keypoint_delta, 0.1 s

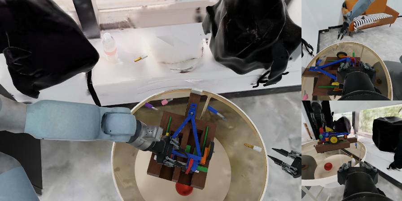R 461 1129 276, -70 45 56, 62 -2 79, 32. L 113 1015 223, 68 71 -19, -27 0 -96, 36. Camera 1232, 0 92 40, 100 0 0

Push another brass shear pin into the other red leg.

R498502500503499504498499497 L505504499500500500500500500
